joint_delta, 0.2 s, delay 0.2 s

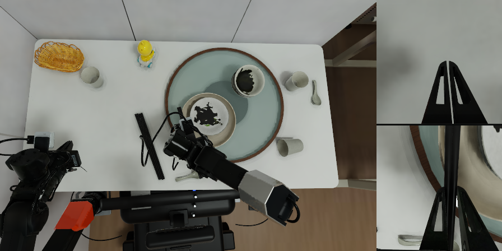R joints 60 113 -87 48 -15 39, 225 -39 73, 37 9 -93, 29 -96 2, 11. L joints 0 63 -49 33 -2 1, 211 333 164, 70 0 -72, 0 -100 0, 3. Camera 150 7 853, 17 -5 -98, -1 -100 5

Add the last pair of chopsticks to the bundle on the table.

R536586371540497515489 L500500500500500500499
